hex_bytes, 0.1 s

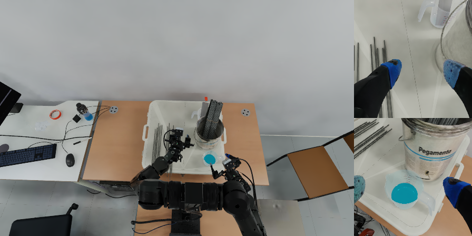R 218 1047 294, -42 40 81, 87 -7 48, 93. L 21 1055 445, 25 56 79, 97 -10 -24, 51. Camera 1240, -1 88 47, 100 1 0

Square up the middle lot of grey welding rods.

80080080080080080000079A79A80682A75D7D562F
